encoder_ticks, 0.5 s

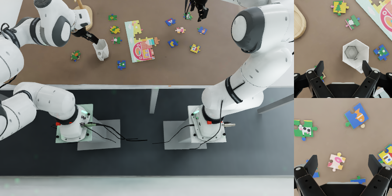R joints 1 5 6 -118 -2 122 76, 558 -332 113, 0 -3 -100, -92 -39 1, 87. L joints -18 -43 -6 -163 -12 138 19, 360 269 143, 26 -16 -95, -51 -86 1, 88. Camera -250 -27 913, 33 -1 -94, 0 -100 1
2063,2106,2115,709,2024,3434,2917,87,1848,1558,1979,192,1914,3622,2267,88

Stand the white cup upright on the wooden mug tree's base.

2085,2144,2121,664,2032,3523,3094,87,1841,1528,1980,169,1901,3637,2281,88
